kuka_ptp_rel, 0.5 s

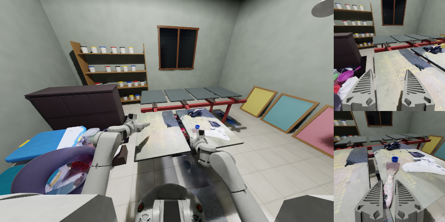R joints -84 -8 -12 -128 30 -53 -41, 416 -199 20, 80 -14 -58, -17 -99 -1, 45. L joints 73 6 -4 -129 -2 64 -9, 498 236 113, 88 -10 -47, -11 -99 0, 119. Base. Camera -119 26 590, 86 0 -50, 0 -100 0

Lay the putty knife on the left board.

R: PTP_REL {A1 0.27, A2 0.14, A3 0.06, A4 0.06, A5 0.00, A6 -0.50, A7 0.00}
R: GRIP(13.8)
